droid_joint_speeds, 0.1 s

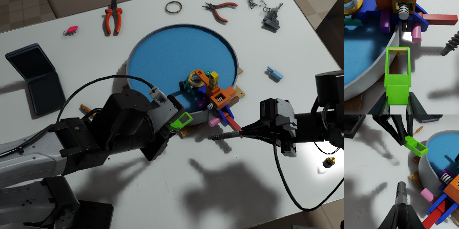R joints 18 72 30 -11 -59 -59, 197 -82 133, 2 91 -42, 99 5 14, 9. L joints -47 58 25 -11 -1 -1, 201 87 108, 50 -52 -69, -72 -70 0, 18. Camera -88 -1 737, 46 12 -88, 13 -99 -7

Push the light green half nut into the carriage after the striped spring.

[0.00, 0.00, 0.00, 0.00, 0.00, 0.00, 1.00, 0.01, 0.42, 0.13, 0.27, 0.00, 0.00, 0.96]
